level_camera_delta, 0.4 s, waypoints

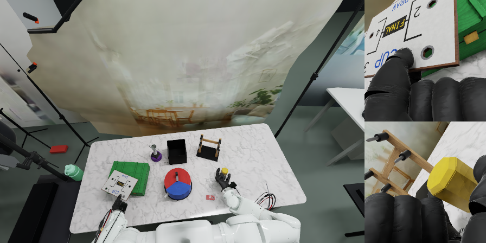R 271 1218 497, 50 32 81, 85 -1 -52, 61, tips -13 -101 206, -10 -177 205, -9 -122 125, 3 -126 100, 12 -120 79. L -450 1170 322, -26 1 97, 1 100 -1, 3, tips -9 138 211, -10 144 191, -22 124 120, -8 125 110, 5 126 101. Camera 1296, -2 78 62, 100 3 0

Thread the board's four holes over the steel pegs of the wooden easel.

R500500500500500500503t500500500i500501500 L497495503502499501497t500500500
